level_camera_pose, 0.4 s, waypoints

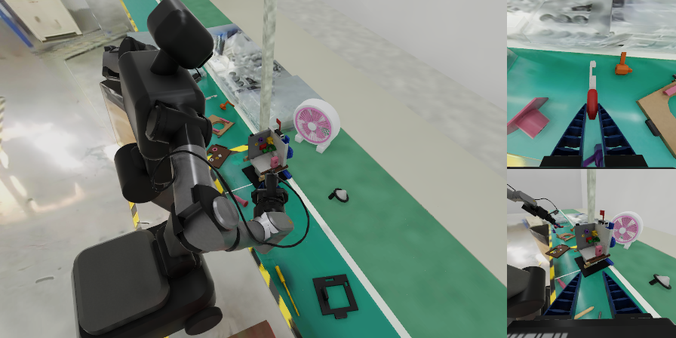R 70 885 760, 0 33 94, 100 -3 1, 40. L -285 1030 1497, 56 72 40, 56 2 -83, 20. Camera 1081, 1 73 69, 100 -1 0
R517721440500533594600497501040 L429758624556572540556502417020

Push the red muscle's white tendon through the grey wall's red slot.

R518721440499533594600497502040 L446745594580557519524498403000
